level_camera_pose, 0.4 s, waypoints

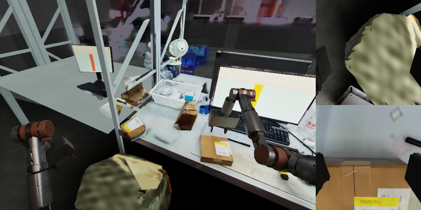R 360 629 671, 3 98 18, 98 1 -18, 72. L -442 612 441, 1 95 31, 76 -21 61, 72. Base. Camera 721, 0 55 83, 100 1 0
R590657418503598518598501482072 L389653360501595531576479561072 B500500500

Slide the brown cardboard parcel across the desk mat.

R591660421503598520598501482072
